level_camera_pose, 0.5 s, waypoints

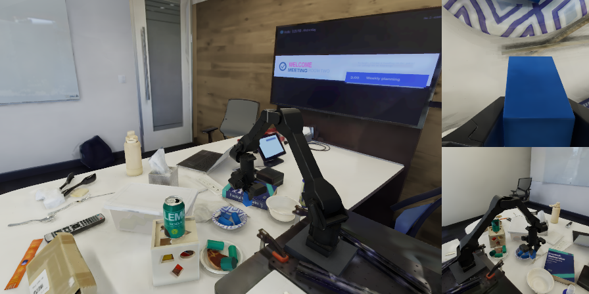R 140 533 894, 12 99 5, -48 1 88, 25. Camera 636, 1 33 94, 100 -4 0
R535633473512599505452501588025

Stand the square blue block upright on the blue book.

R547633499511599508433501575000
